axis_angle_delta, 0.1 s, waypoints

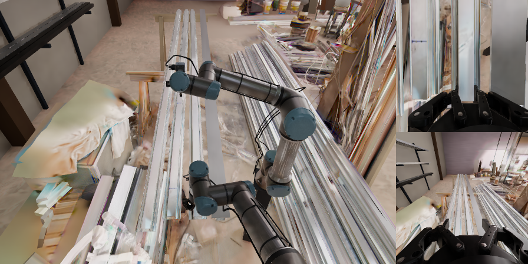R 533 -382 1327, 25 -81 -53, -96 -29 1, 87. L 328 33 924, 0 0 -100, -95 -30 0, 41. Camera 182 578 1912, 20 -72 -66, -96 -28 1

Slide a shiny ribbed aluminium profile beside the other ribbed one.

right position: 0.0 0.0 0.0; rotation: -0.88 0.27 -0.38 0.2
left position: 1.7 0.5 1.2; rotation: 0.67 -0.18 -0.72 0.1; gripper: 2.5
